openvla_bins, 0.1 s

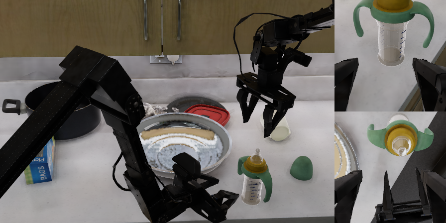R 209 32 863, 1 87 49, 48 43 -77, 65. L 136 183 876, 77 -10 63, 61 40 -69, 61. Camera 670, 0 -87 -49

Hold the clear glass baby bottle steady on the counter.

128 128 128 128 153 142 255 136 130 135 128 128 128 235
